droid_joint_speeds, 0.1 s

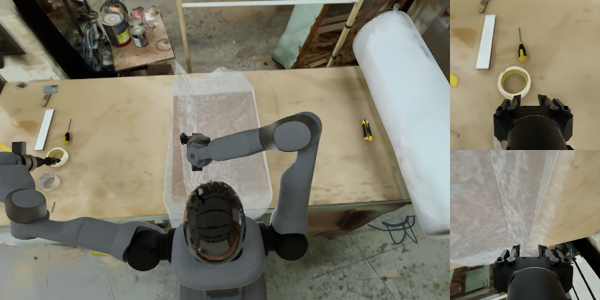R joints -107 -87 88 113 6 -24 -40, 494 114 233, 71 26 -66, -9 96 28, 40. L joints 108 19 -26 -44 -91 27 48, 481 781 83, 50 0 -86, 0 -100 0, 39. Camera -144 -11 1209, 49 -3 -87, -6 -100 0

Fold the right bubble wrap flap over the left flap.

[-0.52, 0.14, 0.26, -0.20, -0.19, 0.00, 0.03, 0.61, 0.00, 0.00, 0.00, 0.00, 0.00, 0.00, 0.00, 0.61]
